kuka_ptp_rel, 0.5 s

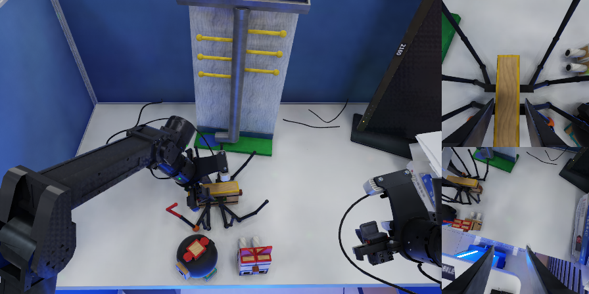R joints 1 46 57 -64 -6 -9, 219 -275 215, 55 14 -82, 24 -97 -1, 49. L joints -29 127 100 -44 25 53, 406 10 55, 5 -54 -84, -100 -9 0, 46. Camera -2 2 703, 65 -3 -76, -3 -100 1

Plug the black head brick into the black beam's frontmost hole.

R: GRIP(49.5)
L: PTP_REL {A1 -3.08, A2 -8.57, A3 1.09, A4 -11.56, A5 -1.97, A6 -7.87}
L: GRIP(87.7)
